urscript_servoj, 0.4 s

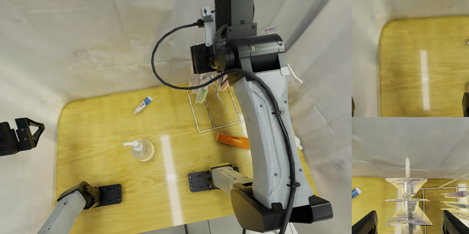R joints 2 79 93 -65 -2 -3, 344 -214 317, 63 6 -78, 9 -100 0, 60. L joints 23 62 92 -91 9 19, 191 279 327, 50 3 -86, 3 -100 -2, 98. Camera 39 -88 723, 32 -4 -95, -14 -99 -1
servoj([0.0263, 1.3767, 1.6164, -1.1307, -0.0416, -0.0533]) # right
rq_move(99) # right
servoj([0.3928, 1.0871, 1.6044, -1.5872, 0.1641, 0.3304]) # left
rq_move(0) # left

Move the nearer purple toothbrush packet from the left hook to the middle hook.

servoj([0.0302, 1.3745, 1.6151, -1.1311, -0.0394, -0.0504]) # right
rq_move(157) # right
